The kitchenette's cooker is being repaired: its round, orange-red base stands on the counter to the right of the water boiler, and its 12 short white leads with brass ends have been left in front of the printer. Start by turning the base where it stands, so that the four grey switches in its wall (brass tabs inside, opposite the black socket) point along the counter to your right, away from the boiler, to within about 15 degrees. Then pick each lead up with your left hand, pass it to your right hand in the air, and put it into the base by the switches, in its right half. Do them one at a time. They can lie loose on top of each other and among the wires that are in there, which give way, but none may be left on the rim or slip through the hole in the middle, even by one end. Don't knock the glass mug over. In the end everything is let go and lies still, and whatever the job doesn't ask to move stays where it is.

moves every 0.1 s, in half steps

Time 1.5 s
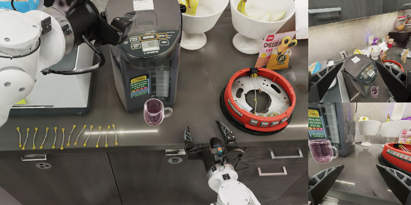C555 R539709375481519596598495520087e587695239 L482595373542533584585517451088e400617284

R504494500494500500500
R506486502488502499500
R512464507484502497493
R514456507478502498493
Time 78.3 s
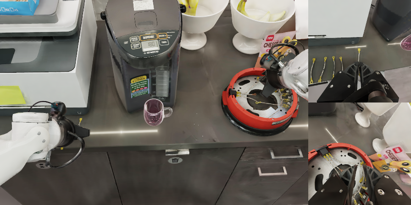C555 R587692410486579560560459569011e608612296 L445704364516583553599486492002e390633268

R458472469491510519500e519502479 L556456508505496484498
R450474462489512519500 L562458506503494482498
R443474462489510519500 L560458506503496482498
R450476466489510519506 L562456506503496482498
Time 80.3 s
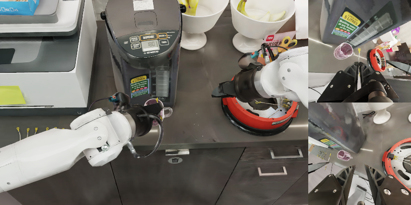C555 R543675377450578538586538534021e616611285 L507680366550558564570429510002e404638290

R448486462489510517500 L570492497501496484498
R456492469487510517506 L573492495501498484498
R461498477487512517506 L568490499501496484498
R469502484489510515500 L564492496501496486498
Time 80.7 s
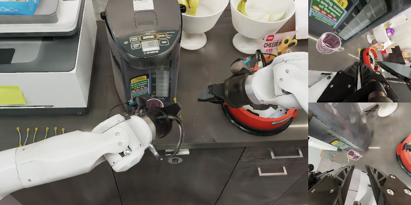C555 R535673372444575535583550525026e616610284 L519679366553553566562423512002e410641296

R479504488493506510500 L544492497503498490498e527522516
R482514499496504506500 L528494498e517518509
R482520503 L518496501500500496498
R482522505 L516494501
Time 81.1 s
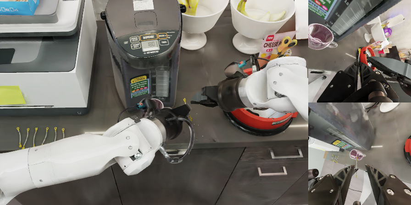C555 R530675371441573534581555521027e615611286 L526679365555550566559420512002e415645298

R485518507498502502500 L512494501500498496498
R490514505 L510494501
R492512505 L510496501
R492510505498502502500 L508494503500500498498
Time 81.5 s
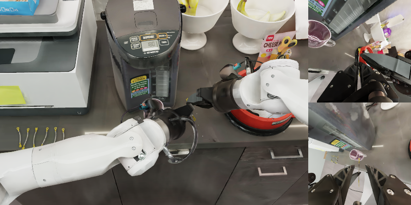C555 R527678372441573534581556520027e614611288 L527679365555550567557419513002e416645299

R490510505 L508494503500498496498
R492510505 L508494503
R494506504 L506496500
L502494502
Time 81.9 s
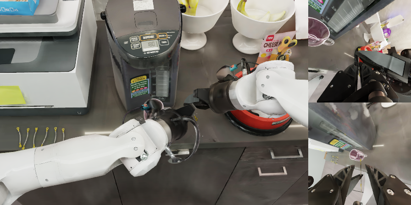C555 R526679373441573534580557519027e613611290 L529679365556549567556418514002e417646300

L500494502
L500494502
L500494502
L500496502
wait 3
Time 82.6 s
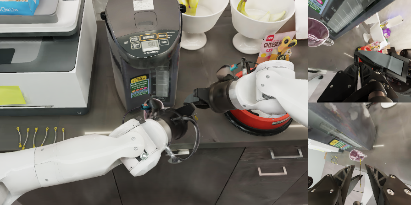C555 R526679373441573534580557519027e613611290 L529678365556549567556418513002e417646300

R502500500500500502487
R502502500498500502487
R504502500498502500478
R502502500500500500485
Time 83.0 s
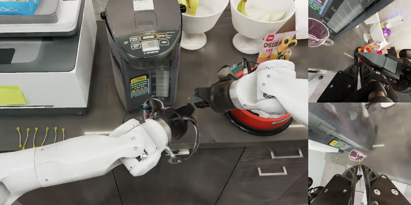C555 R526679373440573534580557518005e613611290 L529678365556549567556418513002e417646300

hold
hold
hold
hold
L500500498500500500514
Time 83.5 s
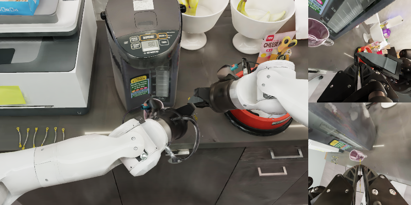C555 R526679373440573534580557519001e613611290 L529678365556549567556418513003e417646300

L500498498500500500511
R510500507502498496500 L491490487500500500508
R521500515507496490500 L480484477
R536498529511492485500 L453488481499502508500
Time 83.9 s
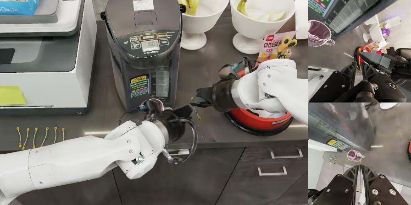C555 R528680374442574534581555521001e613611290 L527676363556549567556418513013e415645298

R542496535513488483500 L433496489497502518500
R532496528509494489500 L446498498497500514500
R530496526509494487500 L448500502499500510500
R536498531513488483500 L438508504497500512500
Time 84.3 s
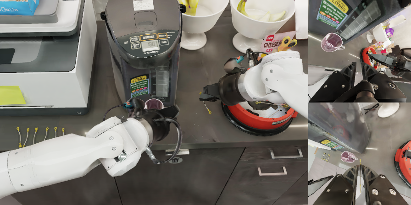C555 R535680379447577535585544530001e612610290 L517676362553554565563424513013e408641294

R542496537513490483500 L425510509497498514500
R542496535513490483500 L425512509497500514500
R542498535513488483500 L423514509497500516500
R542498533511490483500 L425514511497498518500
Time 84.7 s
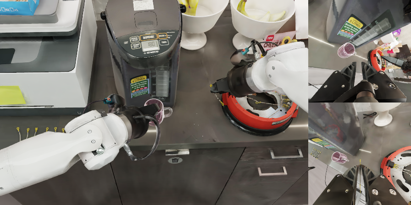C555 R545680386455580539586528542001e610609292 L501678364546562564572432514013e401638287

R542498533511490483500 L425514511497498518500
R542498535513490481500 L423516511497500518500
R542498535513490483500 L423518511497500518500
R542498533513488483500 L423520507497498518500
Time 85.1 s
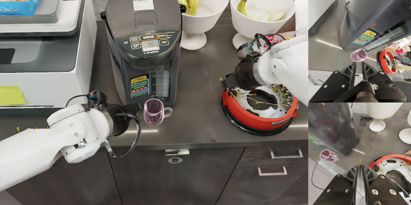C555 R553680393462582542585513551001e609609293 L487681365539568562580441514013e397635281

R546500535513490481500 L424524503495498520500
R544500535511490483500 L426524503495500520500
R544500535511490483500 L428526501497500520500
R550502538513490481500 L426530497496500522500
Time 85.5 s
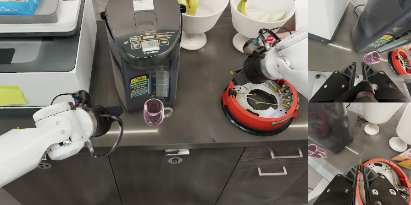C555 R562680399469583547581497558001e607608295 L473686365529574560587454515013e394634276

R548504533513488483500 L430532495494500522500
R548508531511488483500 L430532495494500522500
R548514531511490481500 L428534493494500524500
R544514529513490481500 L430534491494498522500
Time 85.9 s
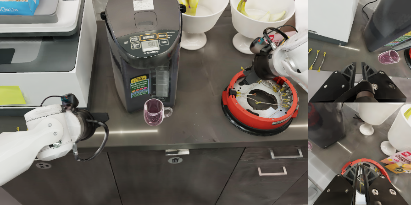C555 R572682406476582552575482564001e606608296 L459692364517580558594469516013e392633273

R542518525513490483500 L432534491497500520500
R543520523511488483500 L430536491497500520500
R541522521511488483500 L433536489495500520500
R543526523511490481500 L433538487495500520500
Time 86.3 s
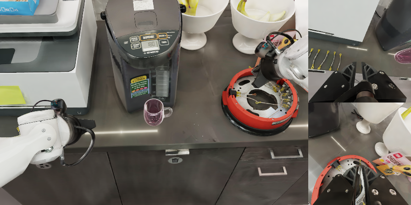C555 R580686410481580557566467568001e606609297 L446698363506583556597482515013e390633269

R543530521511490481500 L435538489495500518500
R539528517511490485500 L443536490495498514500
R527518512507494490500 L460526493495498510500
R525516512507496490500 L474526492495500508500
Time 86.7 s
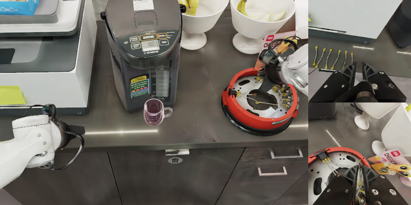C555 R587691413485578561558457569001e605611298 L436703362498584554598492516013e389634267

R523516514507494490500 L480528495497500508500
R521518510505494490500 L484528495497500508500
R519512509505496492500 L488524495498500506500
R513508509504496494500 L492518495
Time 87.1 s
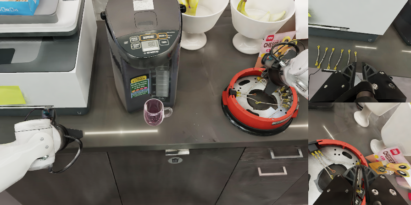C555 R591695415487576563553452569001e605613299 L433707361495584554599496516013e389635267

R512508507504496494500 L492516495498500504500
R512506507504496494500 L492516497
R512506507504498494500 L492516497498500506500
R513506509504498494500 L492516497
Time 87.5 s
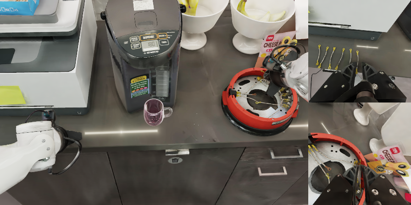C555 R593696416488575565551448569001e605614299 L432709361493584553599499516013e390635268

R506504506 L496512498
R502500504 L498508498
R500498504 L500504498
L500504498
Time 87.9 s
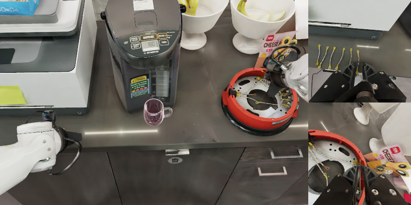C555 R593697416489575565549447569001e605614300 L432710361492585553599500515013e390635268

L500504498
L500504498
hold
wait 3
R502514502 L498510502500504500500
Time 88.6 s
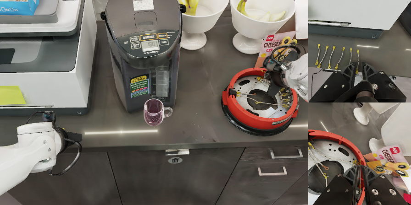C555 R594697417489575566549447569001e605615300 L432711361492585553599500515013e390635268

R502528502 L496520504
R502534502 L494524500500504502500
R502532504 L498522500
R502522504 L500516500
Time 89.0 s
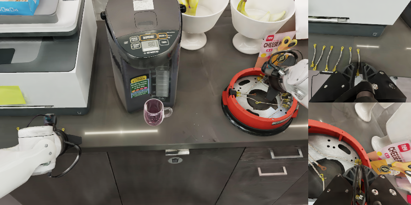C555 R594703417489575565549447569001e604618302 L431715361493584553599500513013e390636268

R502516502 L500510500
R500508504 L500506500
R498504502 L500506500
R498500502500500502514 L500504500498502500487
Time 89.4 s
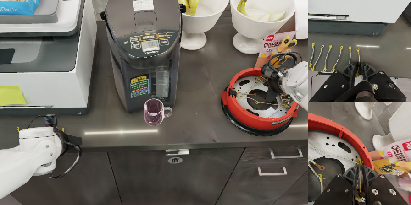C555 R595705417489575565549447569001e603619303 L431716361493584553599500513013e390637268

R498498502500500502510 L500502498498502500487
R498500502500500500506 L496502498
L496502498
L496502498
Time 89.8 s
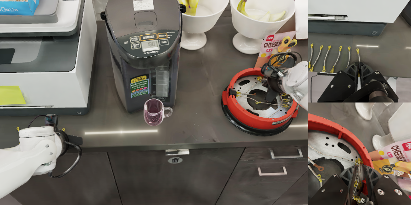C555 R595705418489575565549447569010e603619303 L431716362494584553599500512001e390637269

L498502498
R494482494 L498486498
R491466487 L498470498
R483448481498502506500 L520448503503500490499
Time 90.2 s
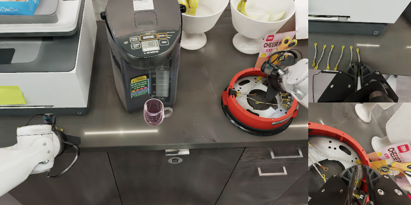C555 R593701416489575565550448569010e604616301 L431713360494586551599500512001e390636268

R476442474495504510500 L539436509507498482499
R466450470491508515500 L553438512507498480499
R460464467489512519500e520490477 L561446512507500482499
R462472471489512517500e517498481 L563454512505500484499
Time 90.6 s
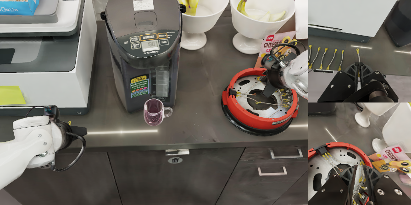C555 R587693410486578560560458568010e608612296 L441704362504584554598487514001e389634268

R452472469489510519504 L565458511505500482499
R445470462488510521500 L569456513507500480499
R447474460489510519500 L567458511505500482499
R450476466489510519500 L569458511505500480499
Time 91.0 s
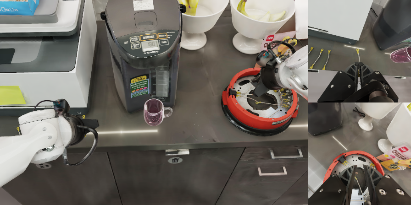C555 R577688402479581554570474566013e610611292 L453697363514582556595474515001e391634271

R454480469489512519500 L571458511508500478499
R460482471489512517500 L568460509507500480499
R460482471489510519505 L570462507505500480499
R458480471489512519505 L574460507506500478499
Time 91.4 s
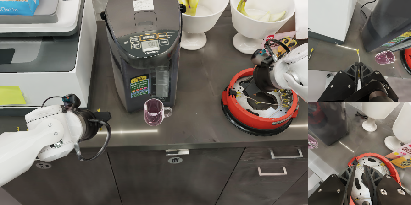C555 R569685396473583549579490561016e612611290 L465690365524577559590460516001e392634274

R462482471489512517500 L570462507505500480499
R458482471489510519500 L572468505505500480499
R460482469489512519500 L578470505506500478499
R462482471489510517500 L574472501505502480499
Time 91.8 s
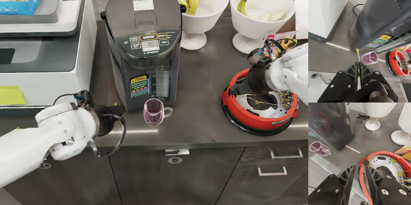C555 R561682390465583544584506554018e614611288 L478684366534571561583447516001e395634279

R460482471489510517500 L574476499505502482499
R460482469489512519500 L578480499503500482499
R460484469489510519500 L578482497503502484499
R460484471489510517506 L578484497503502484499
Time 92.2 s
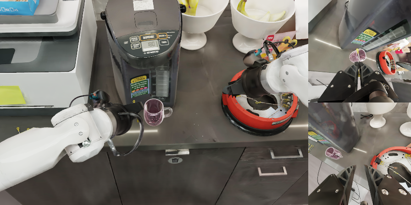C555 R554679385458581541586521547018e615612287 L490682366540567563578439515001e398636283

R460482469489512519506 L580486498503500482499
R462482469489512517500 L576490497503500484499
R456482467489512517500e503486490 L577490495505500484499
R445480462489512519500e501484490 L578488497505500484499
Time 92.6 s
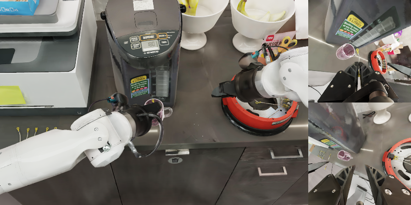C555 R543675378450578538586538534023e616611285 L506680366547560565569429515001e404639290

R448486462489510515500 L577490493503502484499
R454494469489510515505 L577490495503500484499
R461498477489510517505 L574490497503500484499
R469502482489510515500 L571490495503502486499
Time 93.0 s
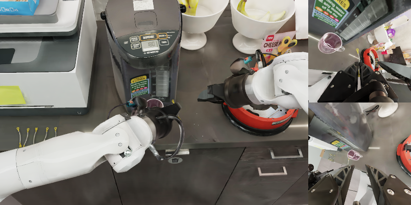C555 R534673372443574536582551524027e616609284 L520679366552554566562423514001e411643296

R481504489491508509500 L548492497503500490499
R482514497496504506500 L532492498503500492499e517518509
R480520503 L522492500502500494499
R480522503496500502500 L518494499
